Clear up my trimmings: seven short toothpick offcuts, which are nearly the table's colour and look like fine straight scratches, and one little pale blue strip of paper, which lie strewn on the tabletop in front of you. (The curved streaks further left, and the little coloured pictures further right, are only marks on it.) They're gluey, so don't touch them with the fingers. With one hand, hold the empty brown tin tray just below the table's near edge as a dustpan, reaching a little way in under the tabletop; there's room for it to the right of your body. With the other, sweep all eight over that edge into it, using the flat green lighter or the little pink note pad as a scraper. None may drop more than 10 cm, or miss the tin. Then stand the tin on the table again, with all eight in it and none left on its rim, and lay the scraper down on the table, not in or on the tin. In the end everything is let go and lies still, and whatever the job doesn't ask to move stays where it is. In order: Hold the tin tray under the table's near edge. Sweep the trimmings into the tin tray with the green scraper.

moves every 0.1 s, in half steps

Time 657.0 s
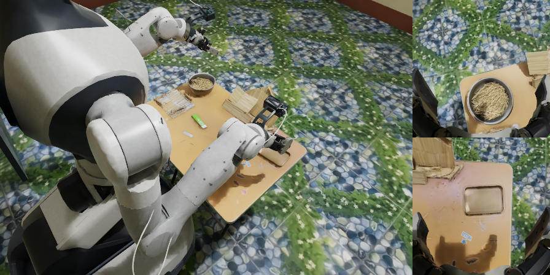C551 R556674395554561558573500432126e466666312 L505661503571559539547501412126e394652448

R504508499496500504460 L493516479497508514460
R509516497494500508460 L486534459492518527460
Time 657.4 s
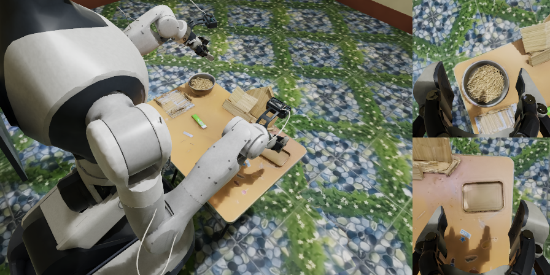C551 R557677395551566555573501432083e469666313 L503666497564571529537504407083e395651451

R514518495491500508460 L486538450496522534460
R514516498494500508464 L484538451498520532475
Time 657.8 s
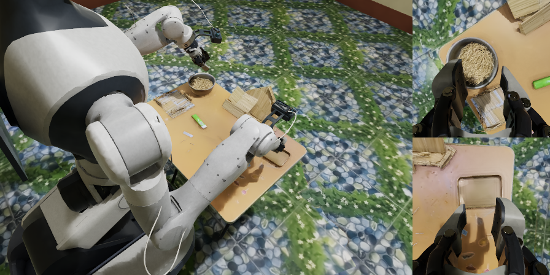C551 R559682394545573551573502432032e475666315 L499675485547587516519508402043e398648457

R516518496493500510500e540492493 L483540453502524531500
R514522495491500508500 L484540449502526531500
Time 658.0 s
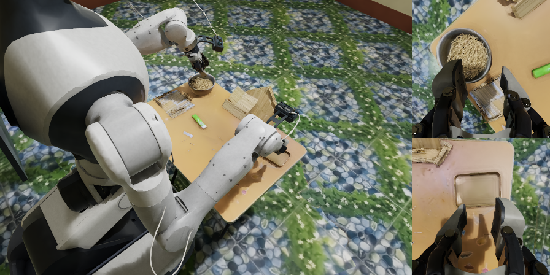C551 R560684393543575549573503432032e478666314 L497678481540590514512510401043e399646460

R514520498491500508500 L483540450502530528500e503450567
R513522499493498510500 L478540460506534524500
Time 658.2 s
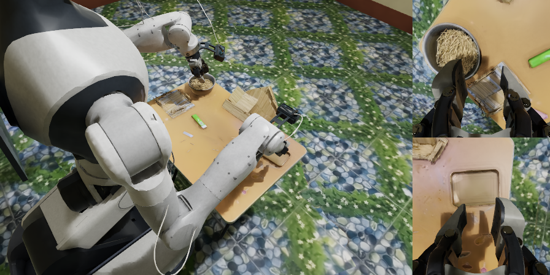C551 R562687393540579547573503432032e481665315 L495683474531595509497511401043e399640467

R516520499493498510500e538490494 L480540456504536518500
R516522496491500508500e541488488 L483538456501536516500e506476524
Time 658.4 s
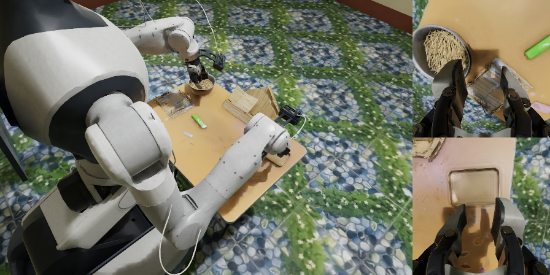C551 R563689393537581545573504432032e484664315 L494687469526596506483510402043e400638469

R517524495491500508500 L483536459500536514500e505472528
R513524496493498510500 L484532466503538511500
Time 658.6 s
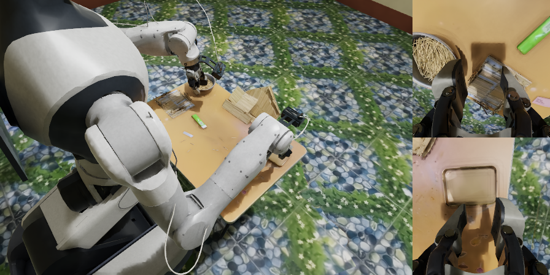C551 R564691392535583543573505432032e487663315 L492690465523597503473510404043e400636472

R516524496491498508500 L485532464500538508500
R517526495491500508500e540484493 L487530463497538508500
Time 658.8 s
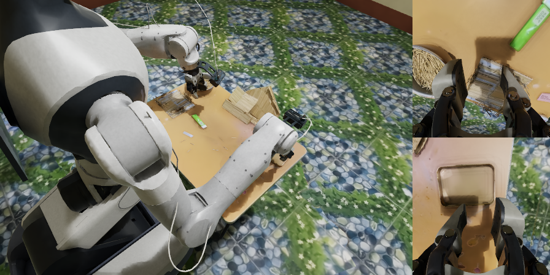C551 R566694392531586540573505432032e490662316 L491694461520598499456508411043e401635472

R517528495493500510500e543480487 L487530466497538506500e508470526
R520528492491498508500 L490528466496538504500e509464530
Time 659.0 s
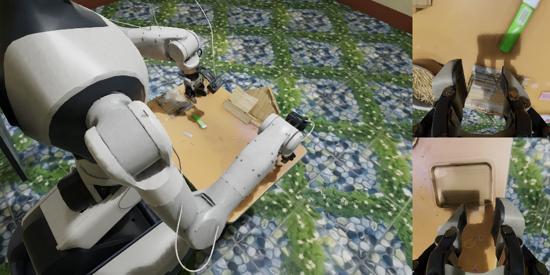C551 R568697391528588538573506432032e494661315 L490696456518598494444506417043e402633474

R511516497496498504500 L488518490501522504500
R510514499496500504500 L490514487500518503500
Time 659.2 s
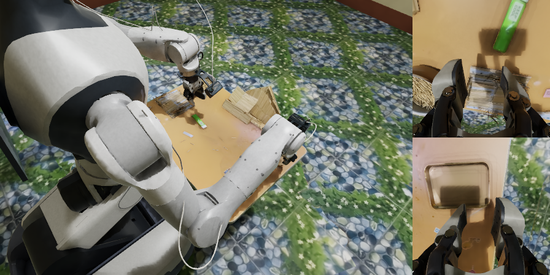C551 R569699391526589537573506432032e496660315 L489698455516598493437505422043e402631476

R510516499494500506500e530484491 L492516483498524504500
R511516497496498504500e533480485 L492518480498524504500e515478516
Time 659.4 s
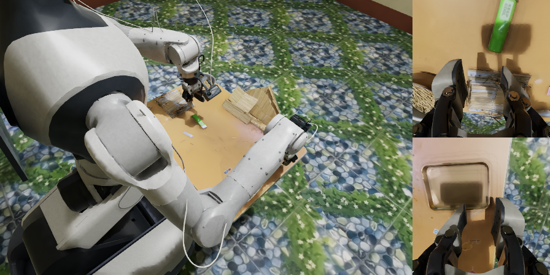C551 R569700391524590535573507432032e499658314 L488700452514599491431503428043e403630476

R510510496 L497510489499512501500e512472519
R506508497497500503500 L494508497501510501500
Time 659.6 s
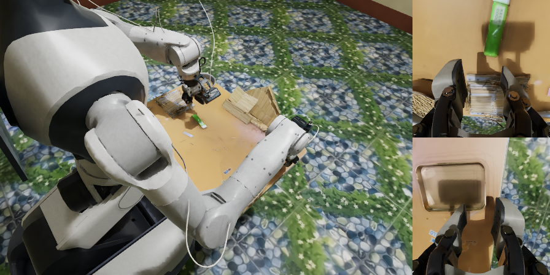C551 R570701390524591534574506433032e500657314 L488701451514599490428503431043e404628478

R506508500 L494508494500512503500
R506508500e523484486 L495510491500514503500
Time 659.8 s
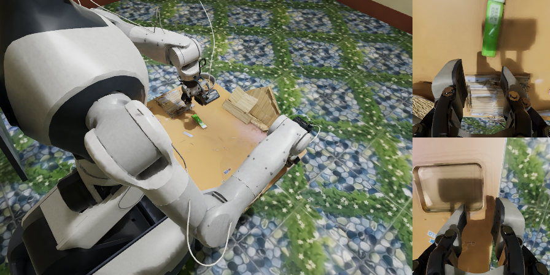C551 R571702390523591534573507432032e501657314 L487701451512599489424502435043e405627478

R503510500498498504500e525482482 L497508489499512501500
R507510493 L497510489499512501500e514484509
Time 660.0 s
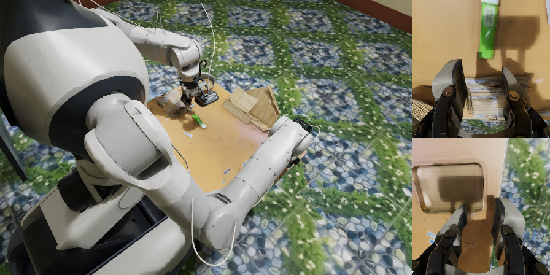C551 R571703390522592534574507433032e504655312 L487702449511599488422502438043e406627478

R507508499 L496510490499512501500e515480510
R506504500 L494506500501508501500
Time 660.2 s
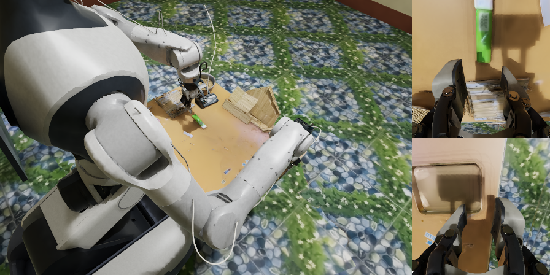C551 R572704390521592533574507433032e504655312 L487703448511599487419501441043e407625479

R503502500e511492495 L497502503
Re510492493
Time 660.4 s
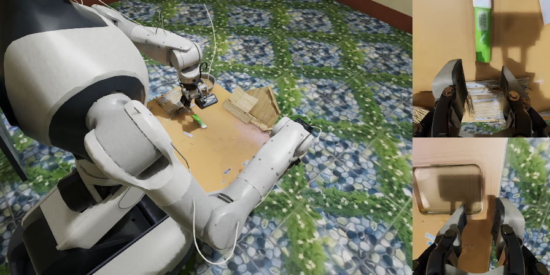C551 R572704390521592534574508433032e505654312 L486703448510599487419501442043e407625479

hold
hold
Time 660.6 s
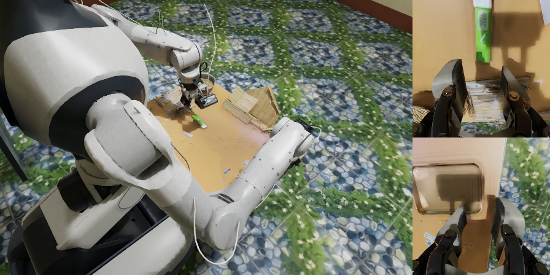C551 R572704390521592533574507433032e505654311 L486703448510599487419501442043e407625479

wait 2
R500512500492500500500 L499516501504498504500
R497522500487502498500 L499528501507498507500
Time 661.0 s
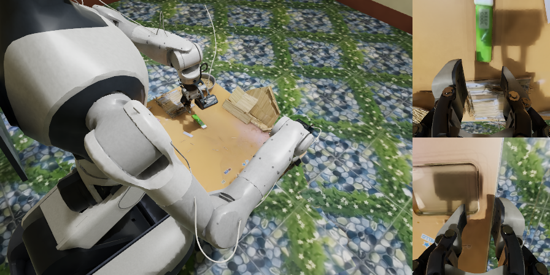C551 R572706389522593530573504432032e506654312 L486705449509599489419501441043e408625478

R494522503489500500500 L499526496506500506500
R494520503492500500500e513490499 L497522497504500504500
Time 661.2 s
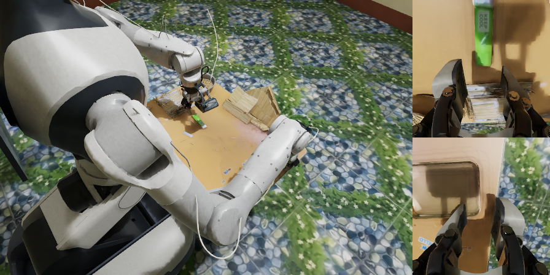C551 R572708390522594527573502432032e506654313 L486707449507599491419501441043e410626477

R499516501e516488493 L499520499e513496499
R499514499 L499518499503500503500e513494502
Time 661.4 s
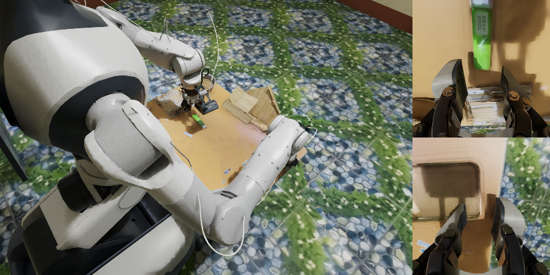C551 R572709390523594526573501432032e508653313 L486709449506599492419500441043e411626477

R499512499497500500500 L500512500
R500512500 L500512497
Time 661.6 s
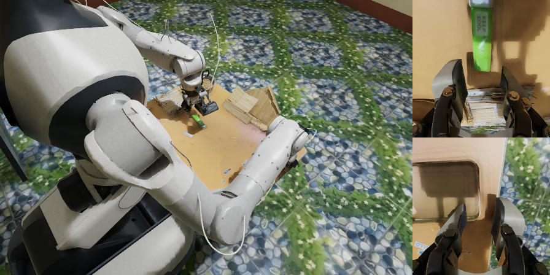C551 R572710390523594525573500432032e508652313 L486710449506600493419500441043e411626477

R499512501 L501514499
R499512501e510490490 L500514497
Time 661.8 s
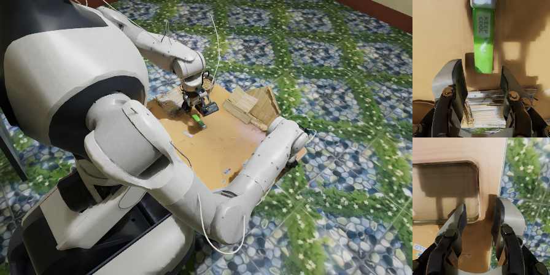C551 R571711390523594525573501432032e508652313 L486712449506600493419501441043e412626477

R497508500e510490490 L499508496
R502504496 L499504496
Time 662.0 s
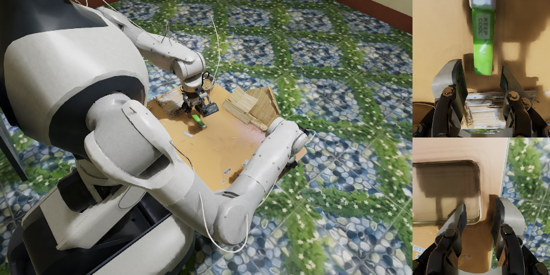C551 R571712390523594525573500432032e509651312 L486712449506600493419500441043e412626477

hold
hold
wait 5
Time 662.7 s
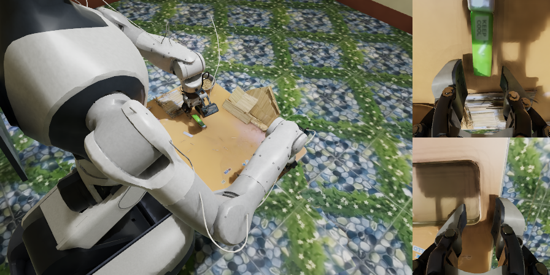C551 R571712390523594525573500432032e509651312 L486712448506600493419500441043e412627476

R500500500500498500468 L500500500500500500460
R500500500500498500468 L500500500500500500460
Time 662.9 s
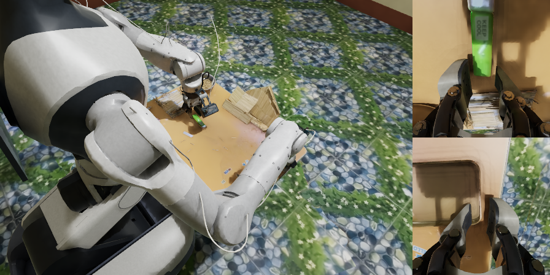C551 R571712390523594525574500432010e509651312 L486712448506600493419500441025e412627476

R501500499500500500481 L500500500500500500471
R500500500 L500500500500500500481
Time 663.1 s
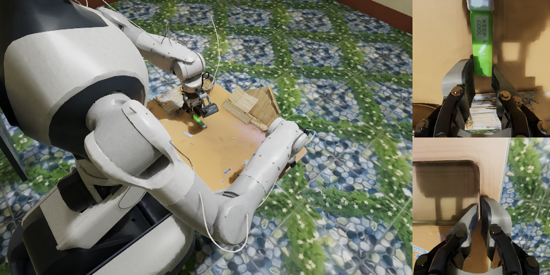C551 R571712390523594525574500432001e509651312 L486712448506600493419500441020e412627477

L500500500500500500481
L500500500500500500481
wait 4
R499488499 L496482498500494500490
R499478499 L492462494500488500490
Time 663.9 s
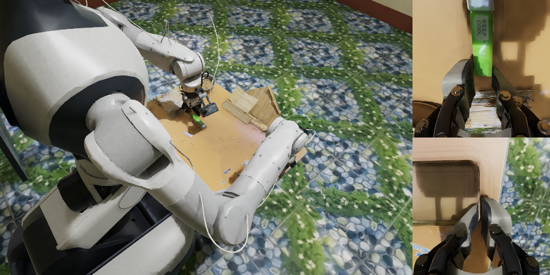C551 R571711390522594524574500432001e509651312 L485711448505600493421500439020e411626477

R492470494 L486466488501476499490
R485466487 L482480484501466499490
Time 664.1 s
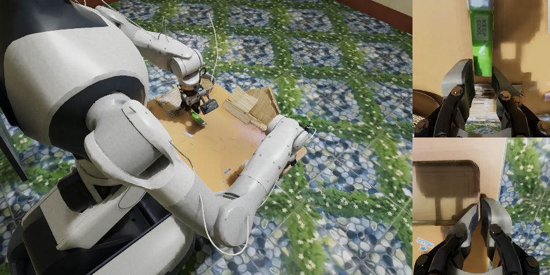C551 R570708389522594525573500432001e509650310 L484708447506600495428501431020e409626478

R468480472e500484448 L474494478500464500490
R454494461e495482433 L474498478499464499490e483496508
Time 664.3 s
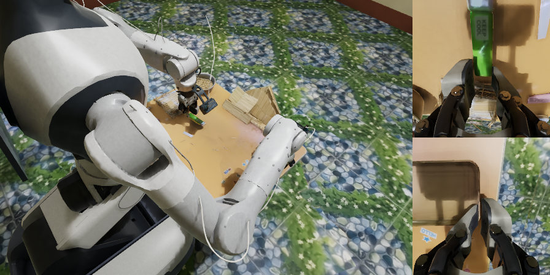C551 R567706386523594525573501432001e509649305 L481707445507600495439501421020e407627478

R447502453 L474500478499464499490e484492509
R443504455500500503499 L472500482501464501490
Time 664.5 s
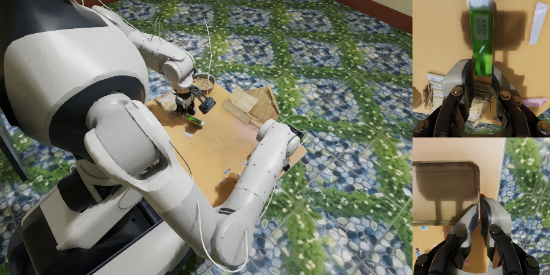C551 R562706381522594525573501432001e507647298 L479708443508600497450501413020e405626478

R446500455 L471500478500464503490
R446500452 L472500477499464501490
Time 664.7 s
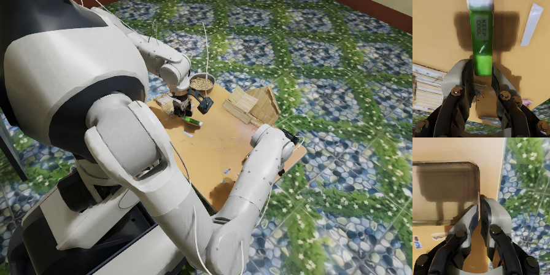C551 R558706378522594525573501431001e505647293 L476708441507600498459501409020e404627478

R446502455e483464433 L472498479499464499490e484498504
R445502453e486458433 L472500479500462500490e489494505
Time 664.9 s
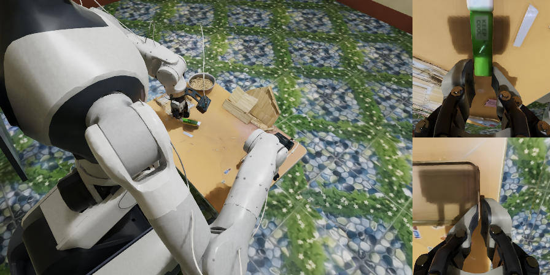C551 R552706372522594525572502431001e503642285 L473708439508600499476501403020e402628478

R446502452500500500499 L471500481501464501490
R445502453 L474500478500466500490
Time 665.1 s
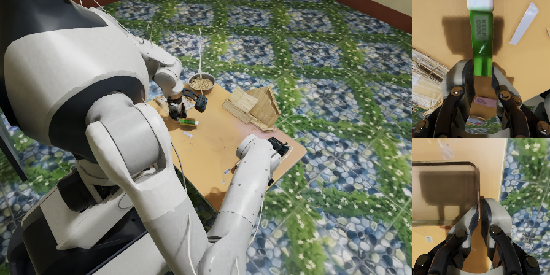C551 R546706368522594526572502431001e501638279 L471708437508600501490501401020e401628478

R445502450 L471500478499464501490
R443502452 L472498479499462501490
